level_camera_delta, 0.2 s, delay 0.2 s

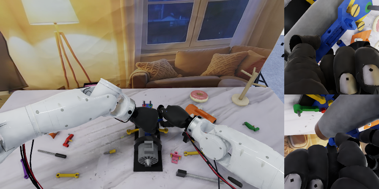R 65 558 420, -67 73 13, 1 18 -98, 9, tips -49 -119 188, -38 -135 193, -50 -116 104, -25 -109 113, -14 -106 108. L 14 561 389, 3 97 24, 100 -3 0, 19, tips -17 122 206, -6 138 204, -23 116 122, -2 109 119, 11 106 111. Camera 703, -1 70 71, 100 2 0

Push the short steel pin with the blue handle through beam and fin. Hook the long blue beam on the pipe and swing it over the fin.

R499500500500500500491t500500500i500500500r500500500 L500499501500500500511t497497501i498505503
